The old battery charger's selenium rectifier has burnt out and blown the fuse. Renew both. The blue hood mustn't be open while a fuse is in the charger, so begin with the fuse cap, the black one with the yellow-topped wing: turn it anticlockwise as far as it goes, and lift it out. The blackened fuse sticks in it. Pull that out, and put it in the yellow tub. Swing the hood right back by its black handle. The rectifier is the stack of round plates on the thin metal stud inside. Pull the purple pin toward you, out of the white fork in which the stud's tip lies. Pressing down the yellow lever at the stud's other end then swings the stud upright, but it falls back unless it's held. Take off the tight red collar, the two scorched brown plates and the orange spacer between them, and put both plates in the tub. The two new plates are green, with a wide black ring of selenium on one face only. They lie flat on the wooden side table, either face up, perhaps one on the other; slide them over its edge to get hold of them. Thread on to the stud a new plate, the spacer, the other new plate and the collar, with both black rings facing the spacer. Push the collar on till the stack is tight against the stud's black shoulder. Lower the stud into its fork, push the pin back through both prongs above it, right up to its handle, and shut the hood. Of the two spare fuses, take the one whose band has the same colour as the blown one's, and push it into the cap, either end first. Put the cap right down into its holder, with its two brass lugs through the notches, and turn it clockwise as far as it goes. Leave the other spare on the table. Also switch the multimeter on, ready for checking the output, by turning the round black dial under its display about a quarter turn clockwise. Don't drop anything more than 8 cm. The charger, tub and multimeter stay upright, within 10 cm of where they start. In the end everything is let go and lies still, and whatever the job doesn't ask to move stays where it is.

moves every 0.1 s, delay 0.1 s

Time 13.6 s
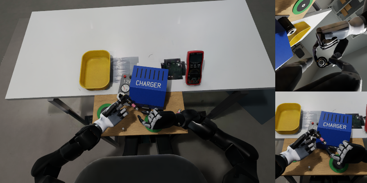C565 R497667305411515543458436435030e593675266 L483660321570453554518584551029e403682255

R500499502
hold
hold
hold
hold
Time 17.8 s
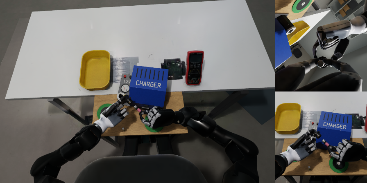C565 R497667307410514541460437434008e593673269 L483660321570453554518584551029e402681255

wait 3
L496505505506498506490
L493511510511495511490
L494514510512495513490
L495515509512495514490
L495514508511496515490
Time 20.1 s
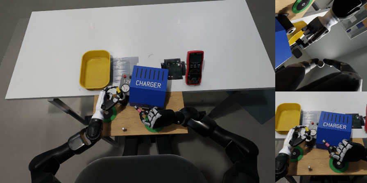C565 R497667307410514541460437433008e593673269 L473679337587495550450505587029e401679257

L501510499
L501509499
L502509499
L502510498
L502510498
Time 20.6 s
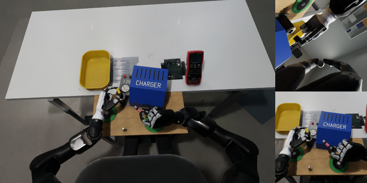C565 R497667307410514541460437433008e593673269 L472683338586497551449501586029e402680256

L502508497
L502505497
L502503498
L502503498
L502503498
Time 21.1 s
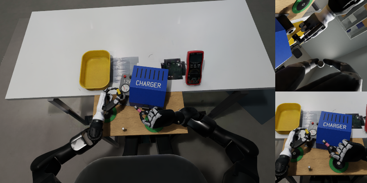C565 R497667307410514541460437433008e593673269 L473684338586497551449501586029e402681256

L502502498
hold
hold
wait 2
L499503500500501502490
L498506501500501504490
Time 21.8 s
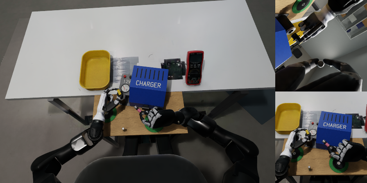C565 R497667307410514541460437433008e593673269 L473685337587497550450502587029e402681256

L497507502500501505490
L498506502500501505490
L498504502500500504490
L498504502
L498505501
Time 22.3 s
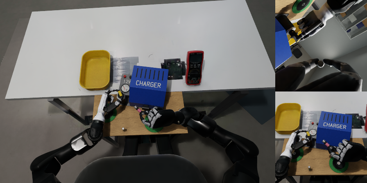C565 R497667307410514541460437433008e593673269 L474688337588502548452500588029e402680256

L499507500
L499506500
L499508500
L500510500
L500512501
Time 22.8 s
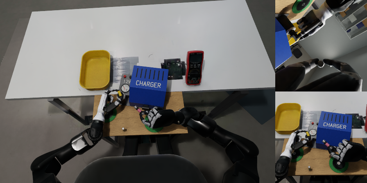C565 R497667307410514541460437433008e593673269 L473690337587502548452498587029e402681256

L500510500
L500505500
hold
hold
hold
L500501500499500501514
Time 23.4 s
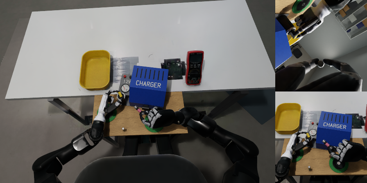C565 R497667307410514541460437433008e593673269 L473692337587503549451499587029e403682255

L500501500499500501514
L499500500500500501509
L499499501
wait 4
L492496495502502502500
L484493490504504504500
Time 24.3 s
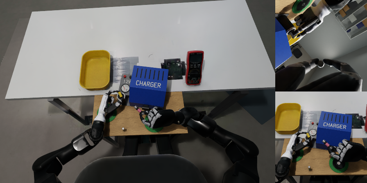C565 R497667307410514541460437433008e593673269 L473693337588504548452498588031e402681255

L486491490509506507500
L492493492513508509500
L499491493514510510500
L502489495514511510500
L502485497515510510500e496494503
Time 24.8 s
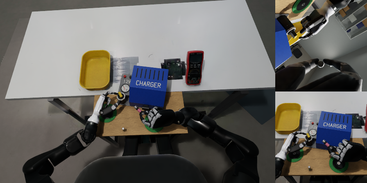C565 R497667307410514541460437433008e593673269 L471689332593508536467476591031e397677254

L503484497515510510500e498496502
L504484496514510509500
L505485496514510510500
L507481497515509511500
L509480496515509511500
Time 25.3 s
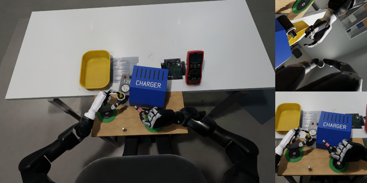C565 R497667307410514541460437433008e593673269 L474681330596517521490449586031e395673257

L510480495514509512500
L511479496514508513500
L512477495515507513500e497486510
L512477495516506513500e497486509
L510478494516504512500
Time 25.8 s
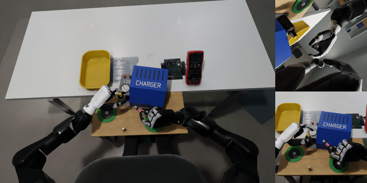C565 R497667307410514541460437433008e593673269 L479673327593535514515431570031e393665262

L509478494517503511500
L508479492518503511500
L507480492518503511500
L506483492518502511500
L507485491518502510500
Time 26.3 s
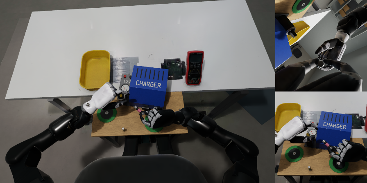C565 R497667307410514541460437433008e593673269 L483664323585548521534418546031e391659265

L508490489517503511500
L507494489515503510500
L504496493510501506500
L504500496505500503500e499493503
L504503496502500502500e500494503
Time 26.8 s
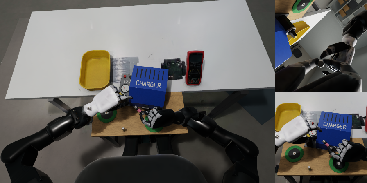C565 R497667307410514541460437433008e593673269 L487661319578554531548416525031e390655266

L505503495502501502500
L504501495
L504502496502501501500
L505503496503501501500
L503502497
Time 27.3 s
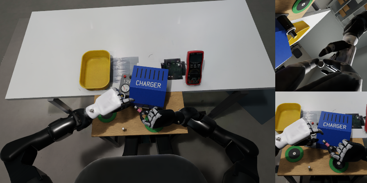C565 R497667307410514541460437433008e593673269 L488663317577556532551417522032e390654267

L502500498
hold
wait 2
L505502496500499500496
L508503493
L509504490
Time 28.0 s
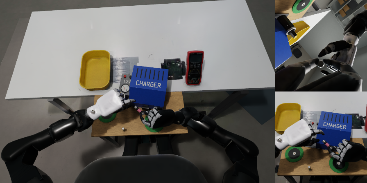C565 R497667307410514541460437433008e593673269 L489663316576555534551417521032e391655267

L505503494
L504503496
L504503496499500500500
L506503495
L506503495
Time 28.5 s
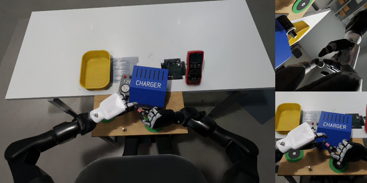C565 R497667307410514541460437433008e593673269 L492664314577555533551416521032e392657267

L505503495
L503503496
L501502498
hold
hold
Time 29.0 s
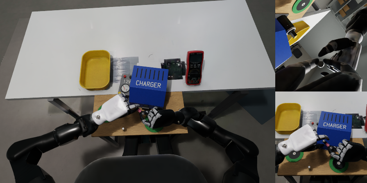C565 R497667307410514541460437433008e593673269 L494664312577555533551417522032e392658267

hold
hold
hold
hold
L500500500500499499470
L500500501500499499470
L500500500500500499494
L500500500500500500494
L500500500500500500494
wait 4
R500500500500500500540
R500500500500500500540
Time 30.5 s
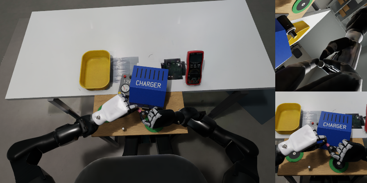C565 R497667307410514541460437433012e593673269 L494665312577555533550416522011e393658267

R500500500500500500536
R500500500500500500516
R500500500500500500509
hold
hold
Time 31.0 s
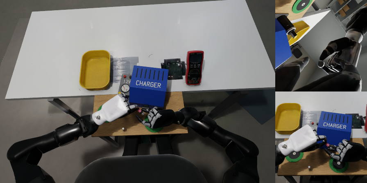C565 R497667307410514541460437433048e593673269 L494665312577555533550416522011e392658267

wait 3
L490497511499498500494
L480494522498495500494
L483494519499496501494
R504503497500502499500 L483498521499493501494
R508507494500504497500 L482505525497489501494
R509509493499505496500 L479508528496487501494
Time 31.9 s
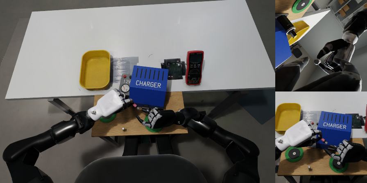C565 R498667306410514542459438434048e594673268 L488665319574556537549418529011e391656266

R507511497499509493500 L478511528495486501494
R505511500499512490500 L477512529494485501494
R504509499498510492500 L481510523495488501494
R503510500498510492500 L480510521494488500494e501511493
R502513503498512490500 L476512523492486500494e501513491
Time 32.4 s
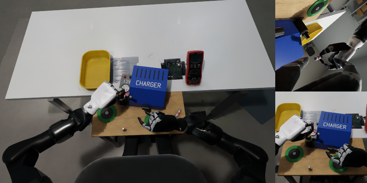C565 R500672306421526555441443443048e600673263 L478669332564561547542421545011e390657265

R501509501499509492500 L479511519493488499494
R500510500499510491500 L479511516492490499494
R499514502498513489500 L475512519490488499494
R498511499498508492500 L479509516493490500494e502509495
R498511499498508492500 L479509514492490500494e503511494
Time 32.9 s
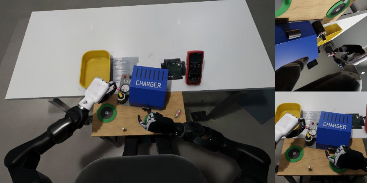C565 R501677308439539569422453458048e601673260 L467675341555567550530428563011e390661262

R499514503498513489500 L475512516489488499494
R499509500499509493500 L481508512492491499494
R496508498499508493500 L480506512491491499494
R498512503498512489500 L475508515488489499494e504505500
R497514502498514488500 L469509519486487499494e505506502
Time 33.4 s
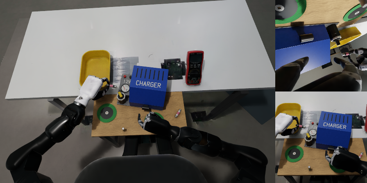C565 R503683311461549578409466476048e599675260 L457680346547575546519440578011e391663261

R495512502498514489500 L469508520486486498494
R494512502498514489500e476505517 L470512519485487498494
R493511503499514489500e473502521 L472509520486488499494
R494508507500514488500 L475509522486488499494e517508513
R494507508499514488500 L479513522486488499494e526518515
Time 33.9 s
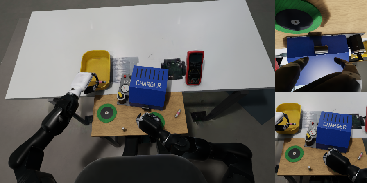C565 R504692313497558582401488505048e589679265 L442687355538585535499463593011e394664264

R494508510499509492500 L491521521485488497494
R494508512500505496500e486491518 L499525520485489497494
R497506509500502497500e495487518 L504515515491493498494e532514516
R500500507 L506510512495494498494e527511512
R500497504 L507513509495494498494
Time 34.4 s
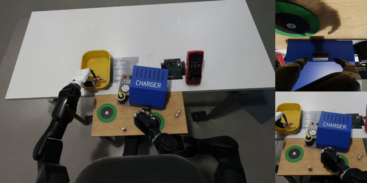C565 R502696317512559580401498516048e580679271 L437696363534591523482483597011e408671272

L506516508494495499494
Re500493507 L506512507495496499494
Re501492508 L503507507496496500494
R501498502 L503505505498498499494
L503504505
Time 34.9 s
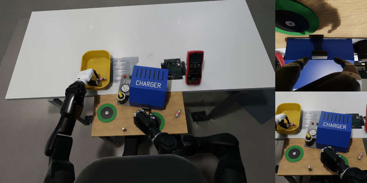C565 R501695317512558581401498516048e580676274 L439704366533593517474491596011e416674275

L501505505e516508502
L501504505e519509502
L505506503
L502508500
L500503500
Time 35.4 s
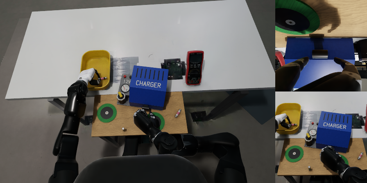C565 R502695317512558581401498516048e580676274 L440706368534592517474491596011e422676276

Le506502501
Le506502501
hold
hold
hold
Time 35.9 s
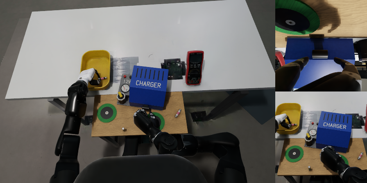C565 R502695317512558581401498516048e580676274 L440706368534592518474491596011e423677276

hold
R501502504 L499500500499499500522
R501503508 L499500500499500500522
R501503510 L500500501500500500513
R500501506 L500499501500500500505e511505500
R500500506 Le513506500
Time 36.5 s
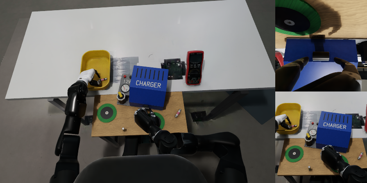C565 R503697319513558580401499517048e581675274 L439707368533593517474492596021e424677276

R500501507501500501500 L504500500
R500501508
R500502508 L498500500
R500500505
R500498503 Le510505500
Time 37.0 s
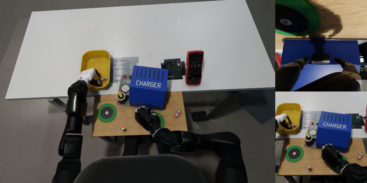C565 R503698322513558580402499517048e581675275 L440706368534592517474492596021e427678276

R499498501 Le510505499
R498498501 L503501499
R498498501 L500502499
R498498501 L498501499
R499498501
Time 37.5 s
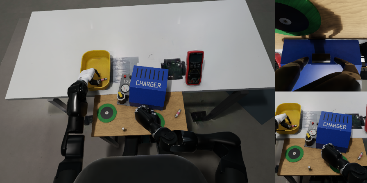C565 R503698322513558580402499517048e581675275 L440706368534592517474492596021e429679277

hold
hold
hold
hold
hold
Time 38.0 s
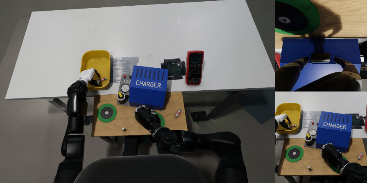C565 R503698323513558580402498517048e581675275 L439706368534593517474492596021e429679276

R500500500500500500473 L500485498
R500500500500500500473 L499471495
R500500500500500500486 L497471498
R500500500500500500495 L499472494507501503500e504507495
R500500500500500500495 L504471486511504504500e506516487
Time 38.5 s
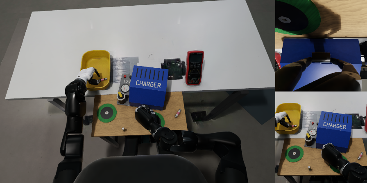C565 R503698323513558580402498517033e581674275 L440699365533593517475492596021e428679276

R501486504501500500495 L513477481513507503500
R502471509503500500505 L515487479513507504500
R501466511504500500500 L511493483511505504500
R502461516506500500500 L512494483511506505500e508519479
R502459520507500500500 L512493481513507505500e508520476
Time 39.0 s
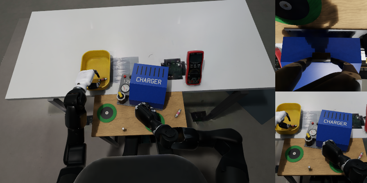C565 R504692325513558580401500517034e582671278 L444690358529590532485471595021e429687267

R502460521507500500500 L512494483512506503500
R504461525507501500500e503469519 L510496481511506504500
R504461529507501501500e503467519 L511496480512507505500
R503463528508501501500 L511497482510507505500
R504467531507501500500 L510499482509508505500
